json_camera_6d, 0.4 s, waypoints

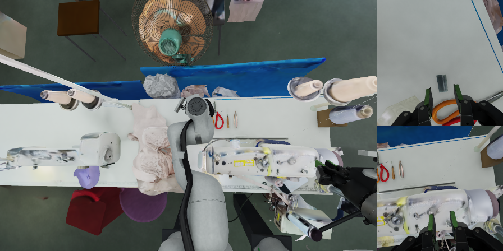R 440 128 497, 8 -28 96, 100 -1 -9, 28. L 61 -44 875, 10 7 99, 42 -91 2, 40. Camera 912, -9 -6 -99
{"right": {"position": [0.440, 0.128, 0.497], "rotation": [-0.031, -0.959, -0.282, 0.996, -0.006, -0.089], "gripper": 0.028}, "left": {"position": [0.061, -0.044, 0.875], "rotation": [-0.903, -0.413, 0.116, 0.418, -0.908, 0.022], "gripper": 0.040}}

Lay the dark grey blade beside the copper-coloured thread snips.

{"right": {"position": [0.440, 0.128, 0.497], "rotation": [-0.031, -0.959, -0.282, 0.996, -0.006, -0.089], "gripper": 0.029}, "left": {"position": [0.065, -0.041, 0.904], "rotation": [-0.906, -0.406, 0.116, 0.412, -0.911, 0.023], "gripper": 0.040}}
